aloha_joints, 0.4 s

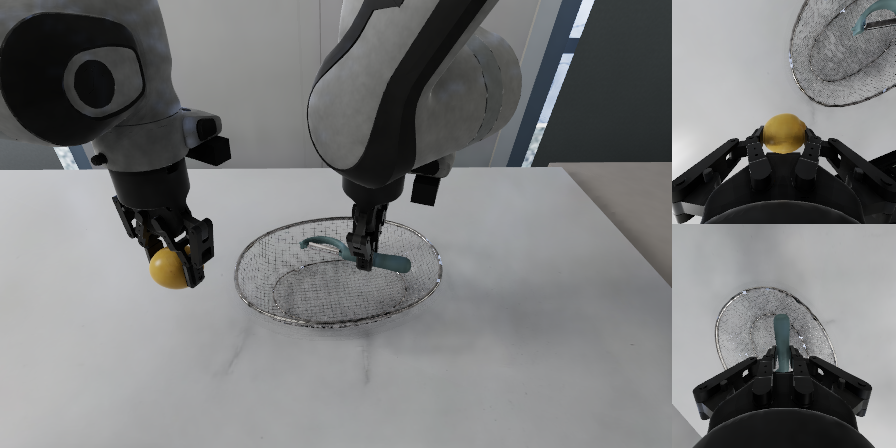R joints 9 9 21 -145 -7 153 100, 395 -64 104, 0 0 -100, -94 33 0, 20. L joints 5 -6 -24 -158 -5 148 -31, 349 185 123, -8 2 -100, -48 -88 2, 56. Camera -2 -16 481, 77 -1 -63, 0 -100 1
[0.089, -0.102, -0.417, -2.766, -0.080, 2.589, -0.540, 0.65, 0.163, 0.157, 0.361, -2.529, -0.117, 2.666, 1.742, 0.23]

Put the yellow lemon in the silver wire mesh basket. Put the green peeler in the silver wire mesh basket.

[0.108, -0.091, -0.411, -2.747, -0.069, 2.566, -0.617, 0.19, 0.187, 0.267, 0.345, -2.510, -0.242, 2.747, 1.683, 0.00]
